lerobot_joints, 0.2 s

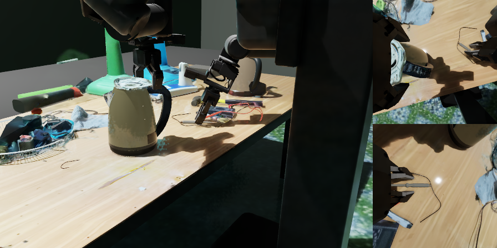R joints 17 -17 31 -117 -6 65 -2, 242 -73 18, 34 24 -91, 56 -83 -1, 34. L joints -24 57 -66 -137 -50 53 -89, 260 184 183, 0 0 -100, -94 34 1, 103. Camera -443 951 436, 55 -76 -33, -81 -59 0
{"right_j1.pos": 16.6, "right_j2.pos": -17.2, "right_j3.pos": 30.9, "right_j4.pos": -116.8, "right_j5.pos": -5.8, "right_j6.pos": 65.0, "right_j7.pos": -2.4, "right_grip.pos": 32, "left_j1.pos": -24.2, "left_j2.pos": 57.0, "left_j3.pos": -66.2, "left_j4.pos": -137.3, "left_j5.pos": -50.3, "left_j6.pos": 52.6, "left_j7.pos": -89.3, "left_grip.pos": 97}

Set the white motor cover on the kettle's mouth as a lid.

{"right_j1.pos": 16.6, "right_j2.pos": -17.2, "right_j3.pos": 30.9, "right_j4.pos": -116.8, "right_j5.pos": -5.9, "right_j6.pos": 65.0, "right_j7.pos": -2.5, "right_grip.pos": 0, "left_j1.pos": -23.8, "left_j2.pos": 57.1, "left_j3.pos": -66.0, "left_j4.pos": -137.6, "left_j5.pos": -50.1, "left_j6.pos": 52.6, "left_j7.pos": -88.7, "left_grip.pos": 100}
